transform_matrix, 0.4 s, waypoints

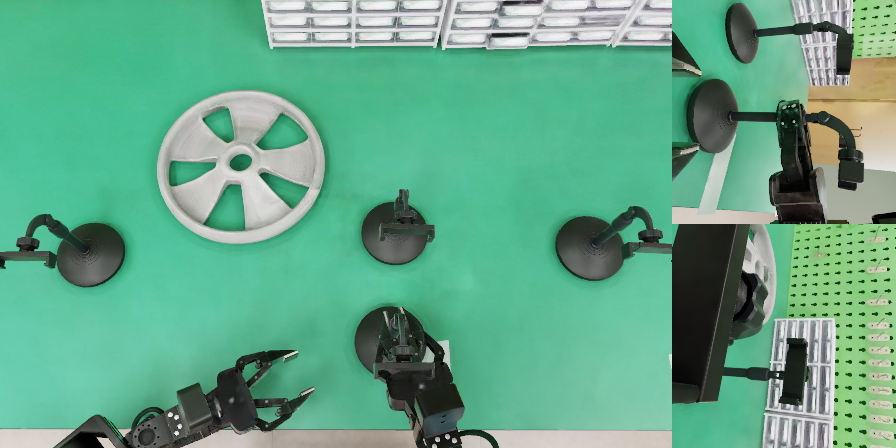R 467 -54 136, 94 30 -19, 31 -95 0, 16. L 395 79 88, 45 -87 -18, -89 -46 0, 49. Camera 296 13 947, 36 3 -93, 4 -100 -1
right matrix: 0.177 0.307 0.935 0.467 0.057 -0.952 0.301 -0.054 0.982 0.000 -0.186 0.136; gripper: 0.016
left matrix: 0.079 -0.889 0.451 0.395 -0.158 -0.458 -0.875 0.079 0.984 -0.002 -0.176 0.088; gripper: 0.049

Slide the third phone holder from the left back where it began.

right matrix: 0.162 0.299 0.940 0.540 0.056 -0.954 0.294 -0.195 0.985 0.006 -0.171 0.142; gripper: 0.004
left matrix: 0.024 -0.990 0.141 0.419 -0.174 -0.143 -0.974 0.070 0.984 -0.001 -0.176 0.086; gripper: 0.050
